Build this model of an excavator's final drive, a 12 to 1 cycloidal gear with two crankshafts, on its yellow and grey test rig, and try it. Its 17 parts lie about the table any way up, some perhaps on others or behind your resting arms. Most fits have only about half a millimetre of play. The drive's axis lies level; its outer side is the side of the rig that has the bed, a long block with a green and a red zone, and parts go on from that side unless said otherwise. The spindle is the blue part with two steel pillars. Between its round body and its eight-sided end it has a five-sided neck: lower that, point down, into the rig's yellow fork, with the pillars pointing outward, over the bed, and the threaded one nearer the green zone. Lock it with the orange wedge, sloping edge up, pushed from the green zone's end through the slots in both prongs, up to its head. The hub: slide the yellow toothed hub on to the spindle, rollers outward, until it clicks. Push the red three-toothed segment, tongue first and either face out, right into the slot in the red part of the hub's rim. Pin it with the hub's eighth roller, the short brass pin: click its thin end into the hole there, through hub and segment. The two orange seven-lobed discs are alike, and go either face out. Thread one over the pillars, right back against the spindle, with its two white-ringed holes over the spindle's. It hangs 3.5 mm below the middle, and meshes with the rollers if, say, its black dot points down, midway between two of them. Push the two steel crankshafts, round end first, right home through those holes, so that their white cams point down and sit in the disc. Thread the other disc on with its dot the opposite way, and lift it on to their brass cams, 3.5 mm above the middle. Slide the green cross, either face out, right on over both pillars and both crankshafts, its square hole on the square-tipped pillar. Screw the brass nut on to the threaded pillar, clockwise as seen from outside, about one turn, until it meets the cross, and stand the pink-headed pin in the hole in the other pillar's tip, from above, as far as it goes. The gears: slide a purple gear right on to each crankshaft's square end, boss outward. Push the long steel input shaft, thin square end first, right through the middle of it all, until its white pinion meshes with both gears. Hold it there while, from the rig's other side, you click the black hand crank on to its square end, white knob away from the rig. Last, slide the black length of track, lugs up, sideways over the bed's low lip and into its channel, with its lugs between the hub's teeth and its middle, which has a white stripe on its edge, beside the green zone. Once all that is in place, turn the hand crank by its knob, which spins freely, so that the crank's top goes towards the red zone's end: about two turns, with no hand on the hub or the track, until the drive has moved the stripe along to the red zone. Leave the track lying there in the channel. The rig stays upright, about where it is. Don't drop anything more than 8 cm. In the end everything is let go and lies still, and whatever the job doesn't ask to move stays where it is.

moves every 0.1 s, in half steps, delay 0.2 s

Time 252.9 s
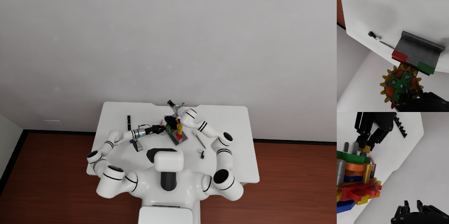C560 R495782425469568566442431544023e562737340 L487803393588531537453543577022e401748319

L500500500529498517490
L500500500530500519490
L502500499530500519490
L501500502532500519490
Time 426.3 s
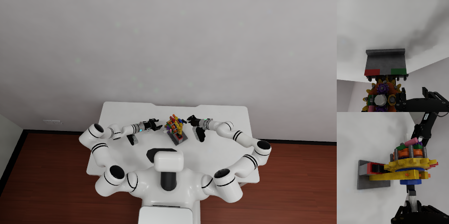C560 R527802402449570550462429560017e600724322 L478807403572553545447500585044e405716343

R496534505
R492532511
R488530515
R484524522
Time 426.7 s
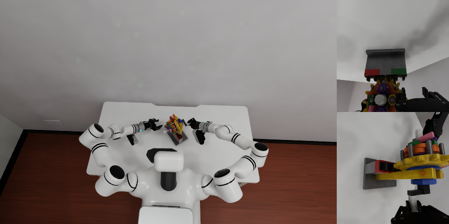C560 R527808402449570550462429560017e599728322 L478807403572553545447500585044e405716343

R481518525
R478510527
R477504530
R477494530
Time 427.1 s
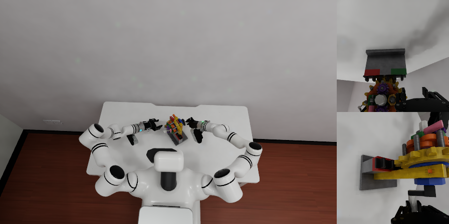C560 R523813408449570550462430560017e593733325 L478807403572553545447500585044e405716343

R479488529
R480480526
R481474523
R487468518
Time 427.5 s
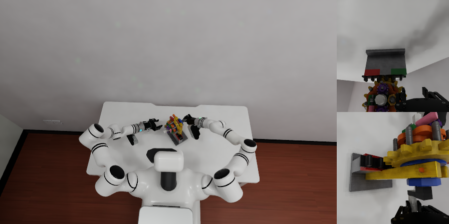C560 R520811413450570550462430560017e589733329 L478807403572553545447500585044e405716343

R488464513
R496464505
R500462500
R507464492
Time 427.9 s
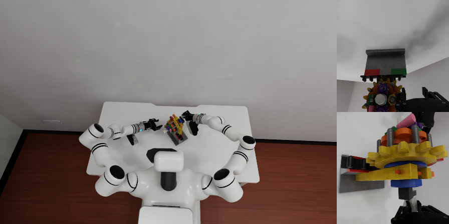C560 R518805416449570550463429560017e588730332 L478807403572553545447500585044e405716343

R509468487
R512474480
R517478476
R519486472
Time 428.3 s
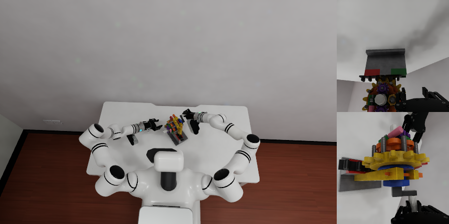C560 R519798414449570550462429560017e592724331 L478807403572553545447500585044e405716343

R520492469
R519502468
R519508468e522508473
R519516470e518516473
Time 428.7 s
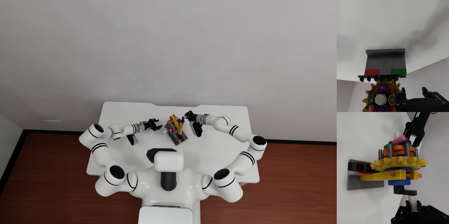C560 R523796408449570551462429560017e597722327 L478807403572553545447500585044e405716343

R517524471
R513530478
R512536480
R507540487
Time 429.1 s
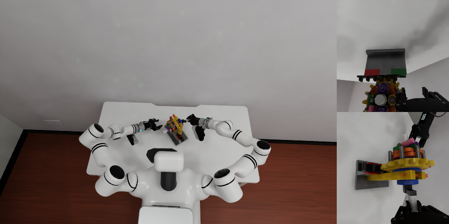C560 R526799403449569551463429560017e600724322 L478807403572553545447500585044e405716343

R502538495
R499522498
R496518505
R495522507
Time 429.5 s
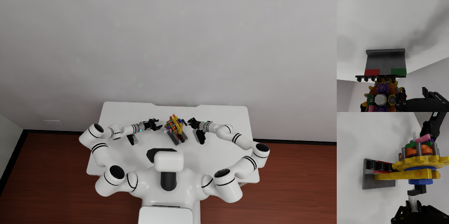C560 R527806401449570550462429560017e600728321 L478807403572553545447500585044e405716343

R493520508
R495510503
R493508504
R493510508
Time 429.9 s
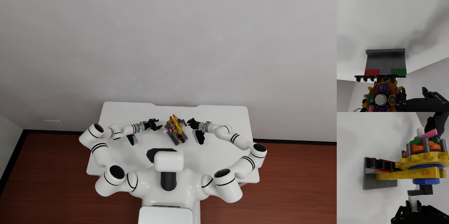C560 R526809403449570550462429560017e598730322 L478807403572553545447500585044e405716343

R491510509
R491508509
R493508508
R494504505
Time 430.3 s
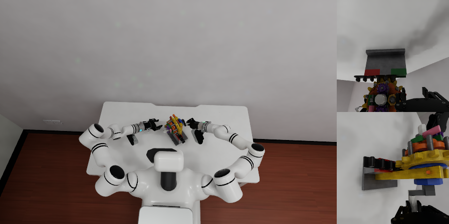C560 R525811404449570550462429560017e596732323 L478807403572553545447500585044e405716343

R496502502
hold
hold
hold
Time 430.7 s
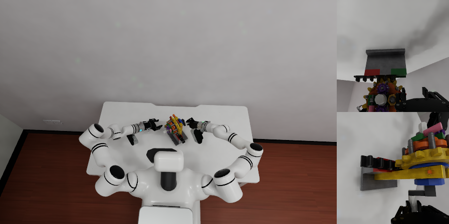C560 R525812405449570550462429560017e595733323 L478807403572553545447500585044e405716343

R499500498500500500515
R499500498500500500515
R500500500500500500513
hold
hold
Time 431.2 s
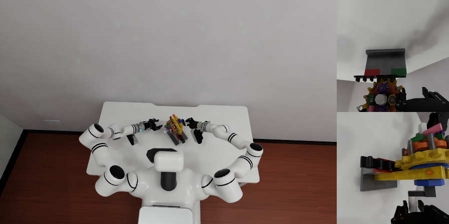C560 R524812405449570550462429560030e595733323 L478807403572553545447500585044e405716343

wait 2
R506492495
R512484489
R516482487
R518482486
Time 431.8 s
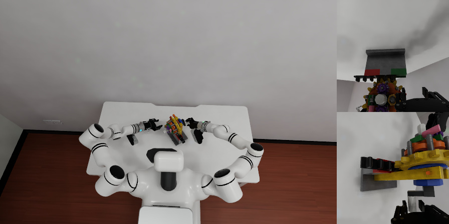C560 R525811404449570550463429560031e596732323 L478807403572553545447500585044e405716343

R521474480
R528466477
R536460473
R538460469
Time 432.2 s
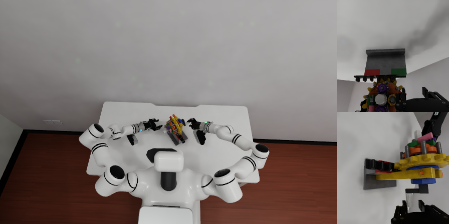C560 R529805400449570550462429560031e601727319 L478807403572553545447500585044e405716343

R524478481
R511494495
hold
hold
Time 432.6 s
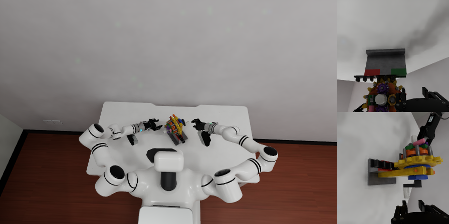C560 R533799397449570551462429560031e605722315 L478807403572553545447500585044e405716343

hold
hold
hold
hold
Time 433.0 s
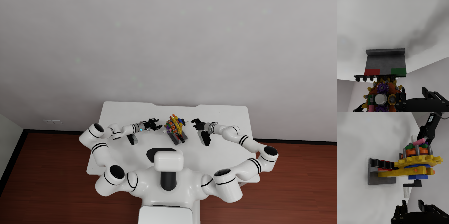C560 R533800396449570550462429560031e605722315 L478807403572553545447500585044e405716343

hold
hold
hold
hold
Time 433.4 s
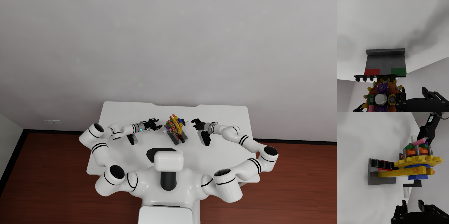C560 R533799396449570550462429560031e605722315 L478807403572553545447500585044e405716343

hold
hold
hold
hold
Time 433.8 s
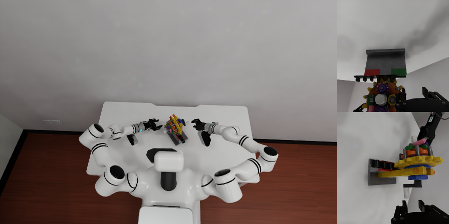C560 R533799396449570550462429560031e605722315 L478807403572553545447500585044e405716343

done
